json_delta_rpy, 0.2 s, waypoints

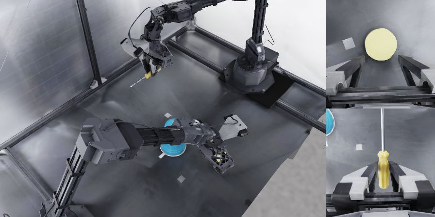R 193 -77 180, -1 17 -98, 100 -3 -1, 18. L -153 -44 30, -9 -32 -94, -96 29 0, 56. Camera -390 471 912, 45 -47 -76, -72 -69 0

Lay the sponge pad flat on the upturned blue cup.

{"right": {"position": {"x": 0.0, "y": -0.2, "z": -0.2}, "rotation": {"roll": -0.1, "pitch": -0.1, "yaw": 0.1}, "grip": 0.08}, "left": {"position": {"x": -0.2, "y": -2.8, "z": -14.9}, "rotation": {"roll": 1.1, "pitch": -0.2, "yaw": 0.2}, "grip": 1.00}}
